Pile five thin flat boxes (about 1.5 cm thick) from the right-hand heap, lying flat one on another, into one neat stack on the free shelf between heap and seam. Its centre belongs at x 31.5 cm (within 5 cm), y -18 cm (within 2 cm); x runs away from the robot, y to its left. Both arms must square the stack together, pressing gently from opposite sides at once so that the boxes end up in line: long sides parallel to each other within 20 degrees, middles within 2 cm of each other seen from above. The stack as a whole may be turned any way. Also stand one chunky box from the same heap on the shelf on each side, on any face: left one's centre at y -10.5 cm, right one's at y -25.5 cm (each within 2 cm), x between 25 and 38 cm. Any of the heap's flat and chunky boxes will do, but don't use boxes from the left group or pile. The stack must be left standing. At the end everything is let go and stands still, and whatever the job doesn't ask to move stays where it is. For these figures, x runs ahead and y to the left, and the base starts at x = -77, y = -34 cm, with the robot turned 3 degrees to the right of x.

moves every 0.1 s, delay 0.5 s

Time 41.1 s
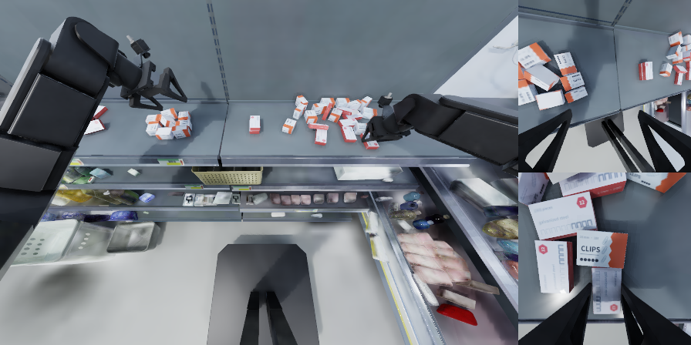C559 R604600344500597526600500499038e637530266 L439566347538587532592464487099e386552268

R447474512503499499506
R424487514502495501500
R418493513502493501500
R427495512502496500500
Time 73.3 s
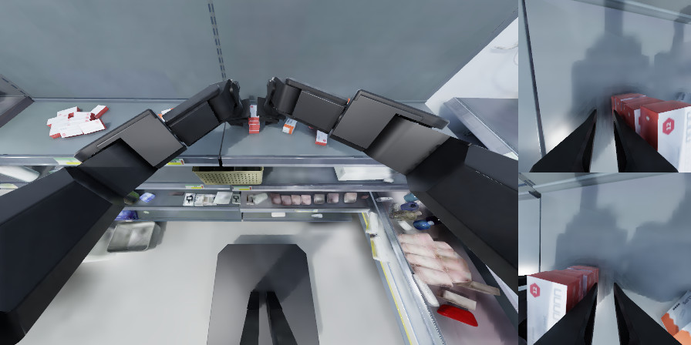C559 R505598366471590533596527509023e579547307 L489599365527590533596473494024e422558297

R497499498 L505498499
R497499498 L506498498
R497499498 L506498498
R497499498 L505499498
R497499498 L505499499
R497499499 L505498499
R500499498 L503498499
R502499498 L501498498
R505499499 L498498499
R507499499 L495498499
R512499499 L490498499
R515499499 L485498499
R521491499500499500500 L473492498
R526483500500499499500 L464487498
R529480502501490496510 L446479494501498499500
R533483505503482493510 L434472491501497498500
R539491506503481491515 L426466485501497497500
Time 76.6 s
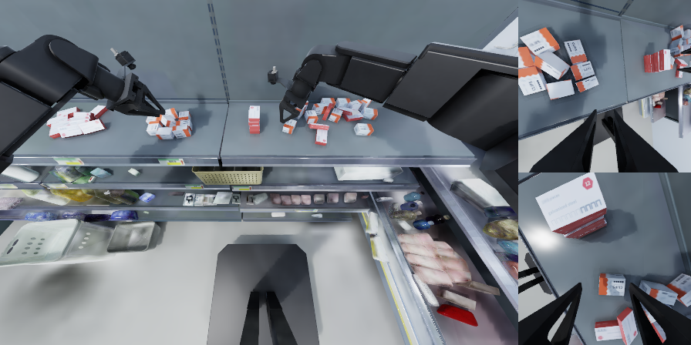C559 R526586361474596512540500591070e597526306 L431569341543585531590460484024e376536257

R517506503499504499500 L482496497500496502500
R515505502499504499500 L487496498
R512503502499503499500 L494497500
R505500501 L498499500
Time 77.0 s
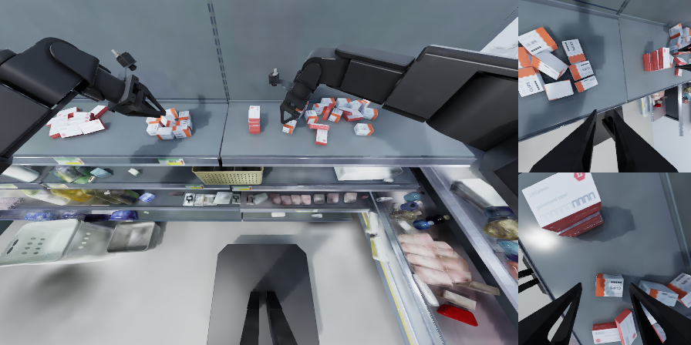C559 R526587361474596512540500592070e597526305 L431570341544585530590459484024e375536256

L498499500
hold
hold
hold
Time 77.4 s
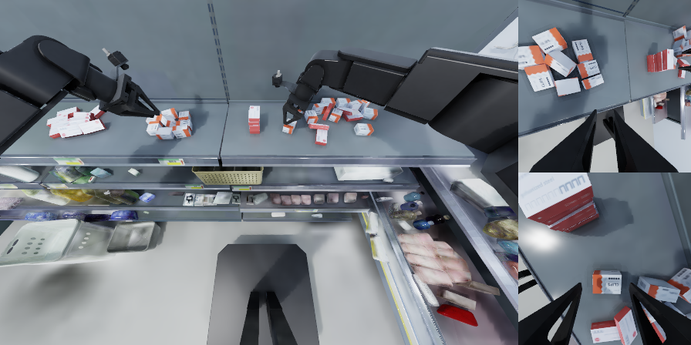C559 R530589362475596512543500590070e598527305 L427569340542585532591461486024e374535254

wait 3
R501506499
R503513498
R504519497
R505521497
R504517499
R502514500
R501511500
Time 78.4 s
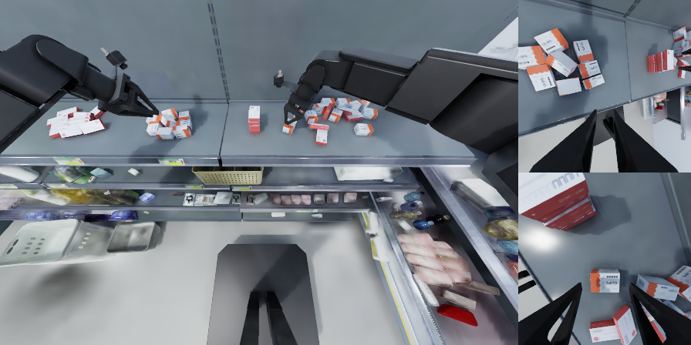C559 R530590362475596512543500590070e599528305 L426569340541585532591461487024e374535254

R499511499
R499507499
R499504499
R497502499
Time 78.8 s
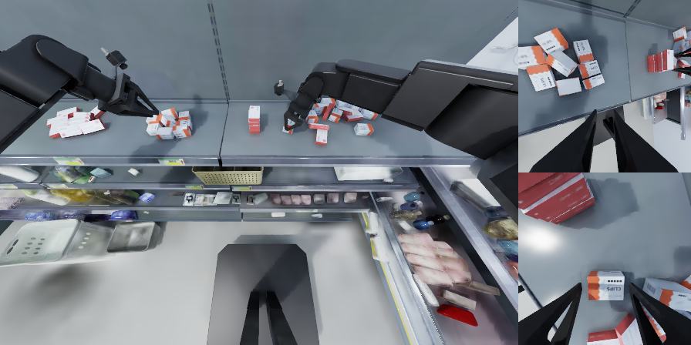C559 R532596362475596512544500590070e599530304 L426569340541585532591461487024e374535254

R497502499
R497501499
R497501499
R497501499
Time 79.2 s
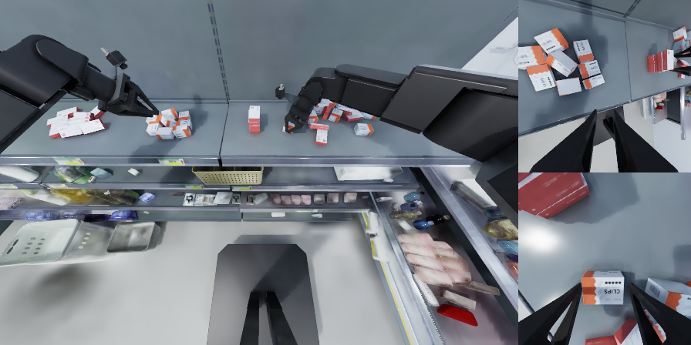C559 R533598362475596512545501590070e599531304 L426569340541585532591461487024e374535254

R498501499
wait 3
R500500500500501500495
R500500500500501500495
R499500499500500500491
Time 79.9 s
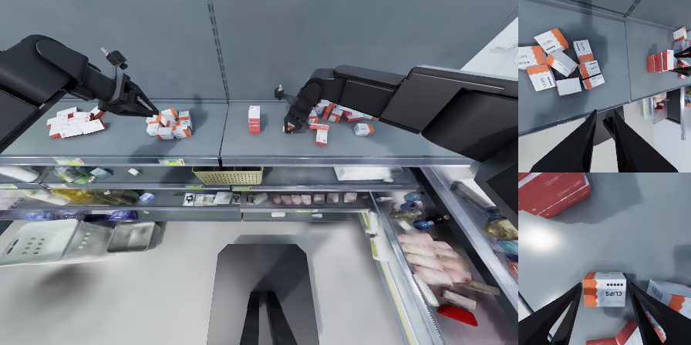C559 R532599361476596511544500590070e598532304 L426569340541585532591461487024e374535254

R499499499500500500491
R499498500500500500491
R499498500500500501491
R499489500500500501491
R500480500500500500491
R495470501501495501491
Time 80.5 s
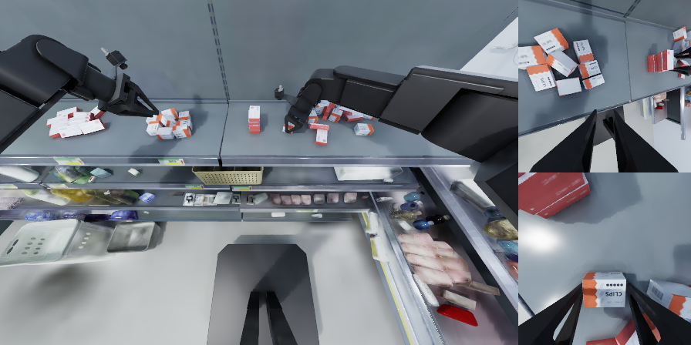C559 R532599361476596512544500590058e598532304 L426569340541585532591461487024e374535254

R488462504502491501491
R481469508503486501495
R472482509502480502495
R472496509501480501495
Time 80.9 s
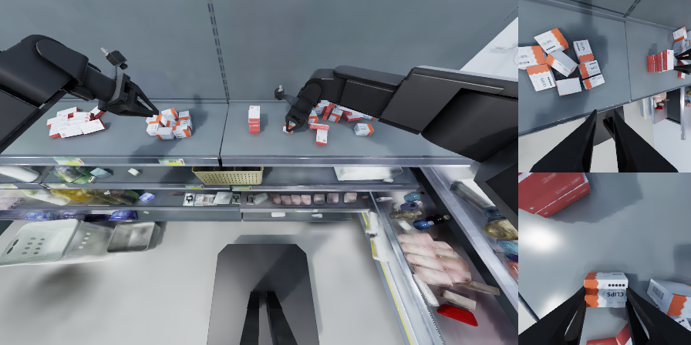C559 R532599360477597510544502590046e598530305 L426569340541585532591461487024e374535254

R478501512501483500506
R488506512501488499500
R491510513502492499500
R496511509501497499500
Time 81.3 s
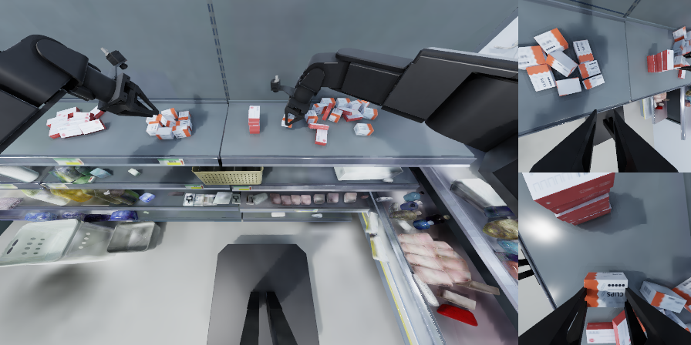C559 R525590360473596505522501598046e593526307 L426569341541585532591461487024e374535254

R500513506
R502512503
R503512500
R501505500
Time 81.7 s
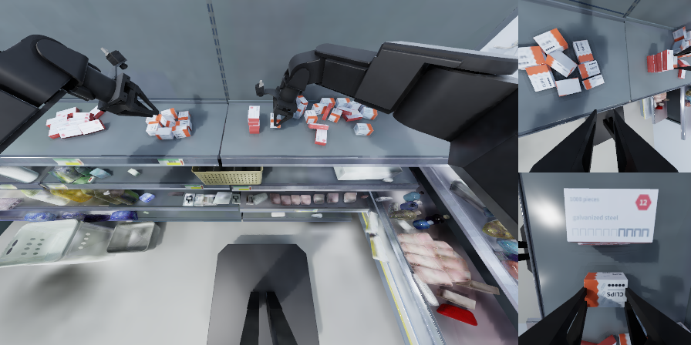C559 R516593361472596500498500600046e581526311 L426569340541585532591461487024e374535254

hold
R500497502
R500497502
R500497502e501503499
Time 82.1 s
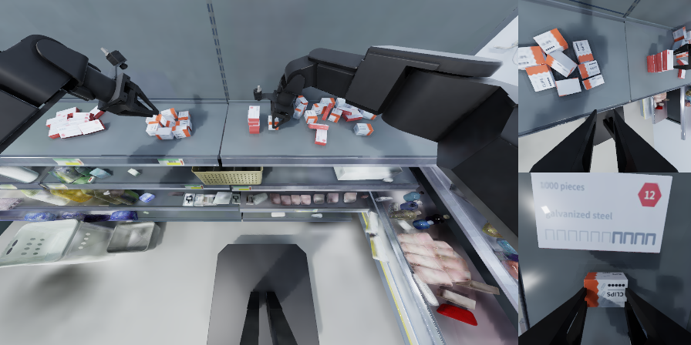C559 R516598363473596500499500600046e578528312 L426569340541585532591461487024e374535254

R500498502e501503499
R498499501
hold
hold
hold
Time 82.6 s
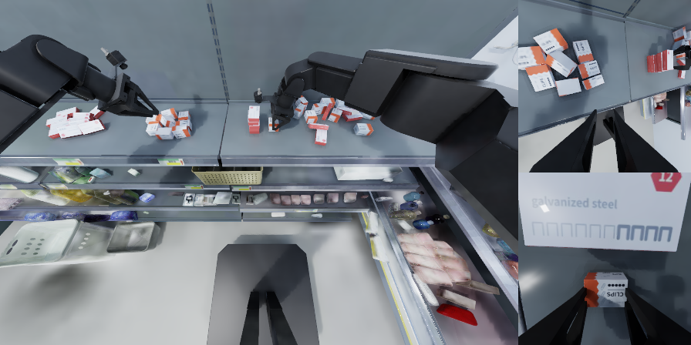C559 R517599363474597500498500600046e578529312 L426569340541585532591461487024e374535254

R500499500500500500524
R499499500500500500524
R499499500500500500515
hold
hold
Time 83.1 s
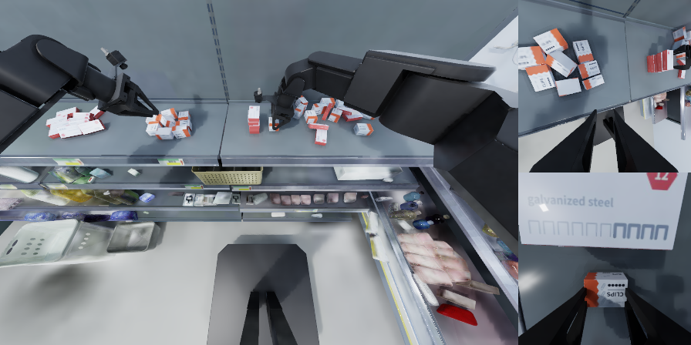C559 R516599363473596500499500600046e578529312 L426569340541585532591461487024e374535254

hold
hold
R502487500
R503474501
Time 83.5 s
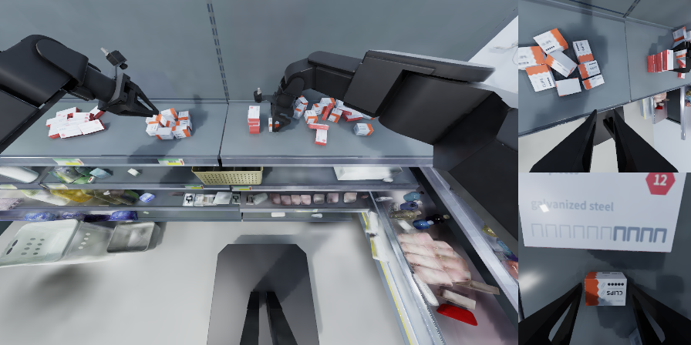C559 R516598363473596500499500600068e578529312 L426569340541585532591461487024e374535254

R510471505502510502500
R518469510505521504500
R529477507504525504500
R528483503504526504500
R523489500504526505495
R521492497503524505495
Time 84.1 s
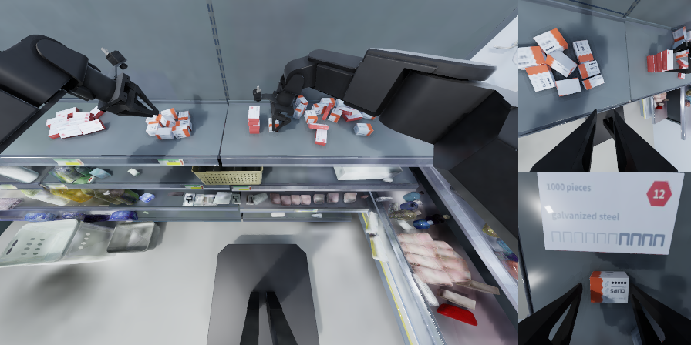C559 R515593363473596501506501600068e581528311 L426569340541585532591461487024e374535254

R523492499503524504494e526514484
R524490502503525504500e522513485
R522491502503525505500
R522492502504524503500
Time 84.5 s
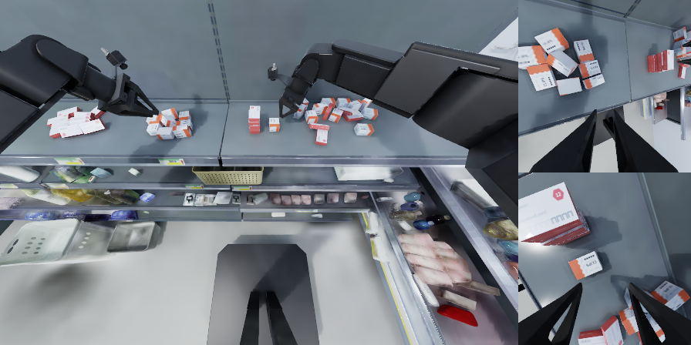C559 R528586369472594520548496588067e595528306 L426569340541585532591461487024e374535254

R522491503504523503500
R521492502503522503500
R522494503503522503495
R522495503503521503495
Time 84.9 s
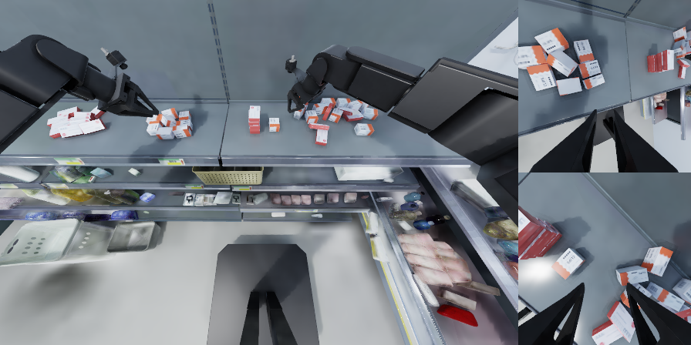C559 R537584371478592533579497561062e603533301 L426569340541585532591461487024e374535254

R522499504503517502495
R522502504502514501500
R516510502501508500500
R510516501
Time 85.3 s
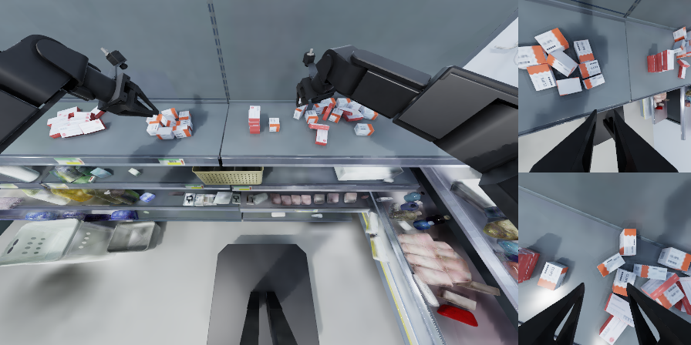C559 R546582374488590543596499529060e606536299 L426569340541585532591461487024e374535254

R508512499
R507505500
R506497502
R505496502
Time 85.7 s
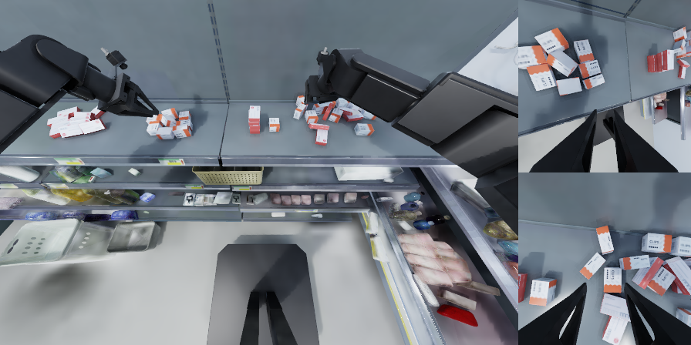C559 R552583376494588547599502510055e606539298 L426569340541585532591461487024e374535254

R505496502
R505496502
R505498501
R504498501
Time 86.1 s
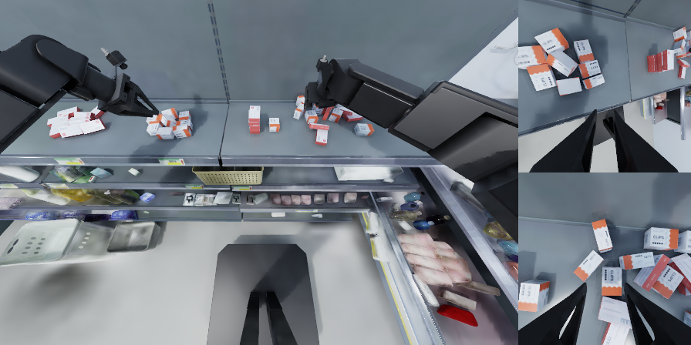C559 R553587375494589546599501510055e607540297 L426569340541585532591461487024e374535254

R503498501
R501498501
R501498501
hold
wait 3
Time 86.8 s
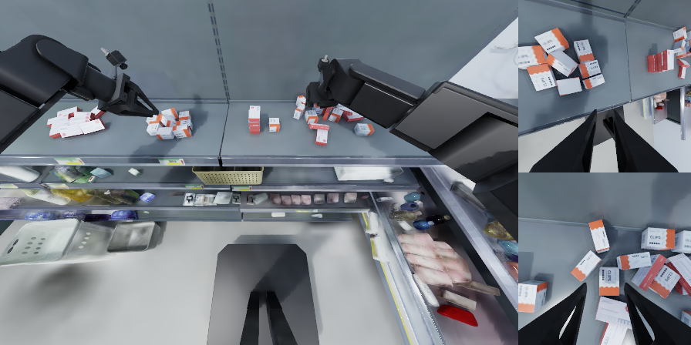C559 R554587375495588546600501509055e607540297 L426569340541585532591461487024e374535254

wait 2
R502508499
R504517499500501500500
R504525497
R502531494
R499527495
R497521497
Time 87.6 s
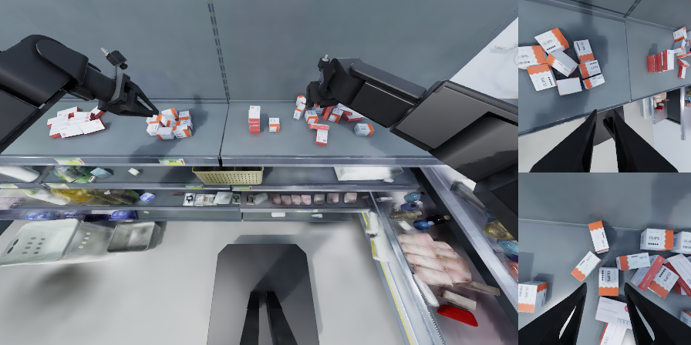C559 R554586376495588548600501510055e607541297 L426569340541585532591461487024e374535254

R496517497
R495516496
R493512496
R492508497
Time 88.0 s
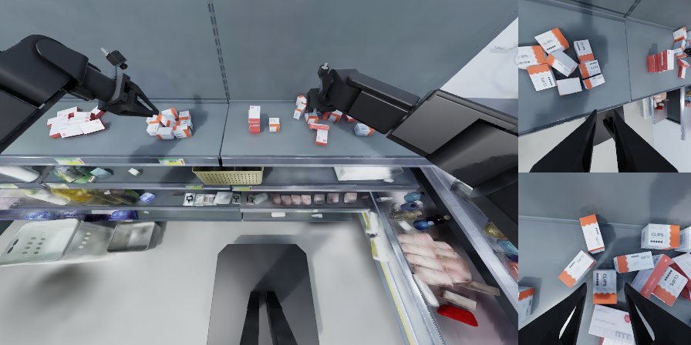C559 R556594376496588548600500508055e607544296 L426569340541585532591461487024e374535254

R491505497
R491505497
R491505497
R491505497
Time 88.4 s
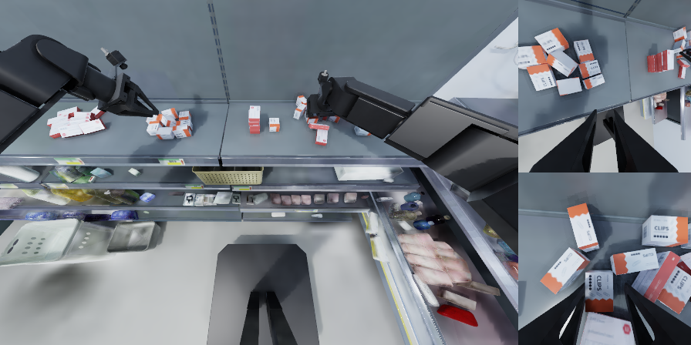C559 R558598376497588548600500507055e607545295 L426569340541585532591461487024e374535254

R493504497
R496502498
hold
hold
hold
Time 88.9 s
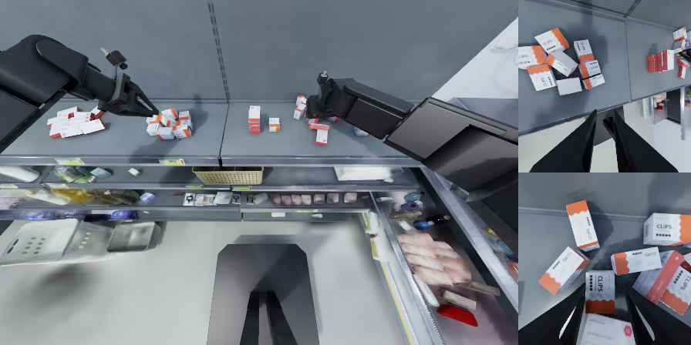C559 R557598376496588547600500508055e607546295 L426569340541585532591461487024e374535254

R499500500500500500495
R499501500500500500495
R499500500500500500491
R500500500500500500491
R500499500500500500491
R500498500500500500491
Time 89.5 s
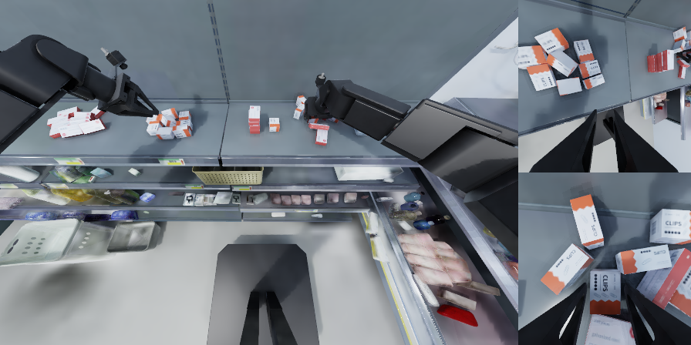C559 R556599375496588547600501508053e606546295 L426569340541585532591461487024e374535254

R500488500500500500491
R501478500500500500491
R498462501501500500495
R493447503503500500495
